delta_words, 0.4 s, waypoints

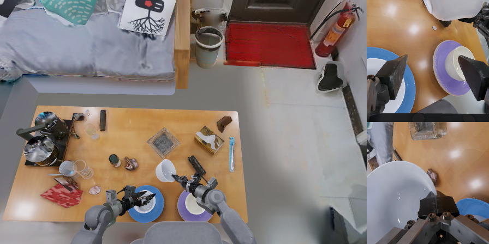R -24 1340 366, -67 53 52, 35 84 -41, 5. L -136 1302 267, 62 63 46, 78 -55 -30, 61. Camera 1510, 2 89 46, 100 -2 0

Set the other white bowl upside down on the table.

R left 18 up 14 near 12 tipnear 4 cw 1 tipleft 17 close 5 L left 7 up 24 away 25 tipnear 6 ccw 3 tipright 14 open 1
